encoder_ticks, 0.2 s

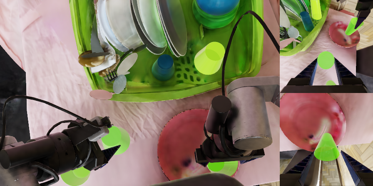R joints -53 -73 63 -139 -85 84 -5, 124 -203 96, -27 2 -96, -13 -99 2, 91. L joints -33 75 -54 -136 67 36 96, 244 59 112, 13 -70 -71, -95 -28 10, 56. Camera 182 1 974, 18 -4 -98, -21 -98 0
1446,1217,2769,462,1083,3001,1994,91,1671,2907,1432,495,2809,2456,3144,56

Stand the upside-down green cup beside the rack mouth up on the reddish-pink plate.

1446,1217,2769,462,1083,3001,1994,92,1645,2928,1444,535,2985,2431,3192,15
